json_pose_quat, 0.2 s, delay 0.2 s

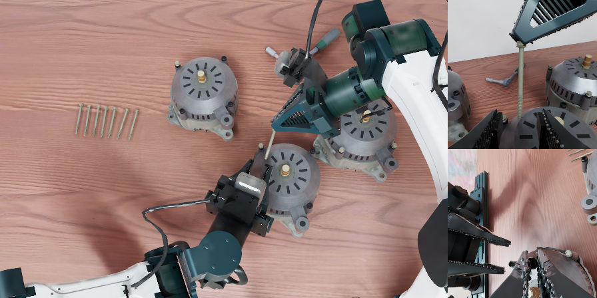R 295 -26 242, -21 82 -54, 87 -9 -48, 8. L 229 6 199, 92 -37 -12, -38 -93 -1, 24. Camera -3 1 921, 35 8 -93, 5 -100 -7
{"right": {"position": [0.295, -0.026, 0.242], "rotation": [0.451, -0.721, -0.499, -0.167], "gripper": 0.008}, "left": {"position": [0.229, 0.006, 0.199], "rotation": [0.125, 0.735, -0.147, 0.650], "gripper": 0.024}}

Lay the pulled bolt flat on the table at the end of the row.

{"right": {"position": [0.291, -0.019, 0.239], "rotation": [0.466, -0.722, -0.488, -0.154], "gripper": 0.004}, "left": {"position": [0.229, 0.007, 0.202], "rotation": [0.127, 0.735, -0.149, 0.649]}}
